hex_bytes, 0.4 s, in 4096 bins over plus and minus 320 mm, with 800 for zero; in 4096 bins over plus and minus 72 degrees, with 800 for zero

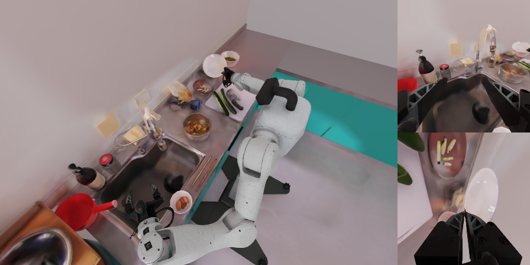R 180 811 1136, -42 33 85, -54 -84 6, 3. L -253 729 222, -43 29 86, 89 -1 45, 82. Camera 993, 0 82 58, 100 1 0

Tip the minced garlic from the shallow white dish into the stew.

66048D7DBAA379AB25FFF800800800800800800000
